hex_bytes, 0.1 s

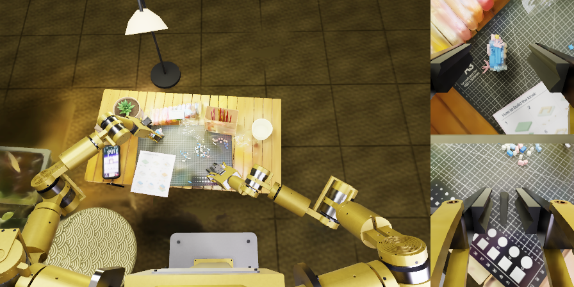R -35 1356 363, -37 82 44, 76 0 65, 28. L -291 1303 525, 26 93 26, 72 0 -69, 66. Camera 1379, -1 94 34, 100 2 0

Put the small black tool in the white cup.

8018027FB800800800F6480080080080080080041F
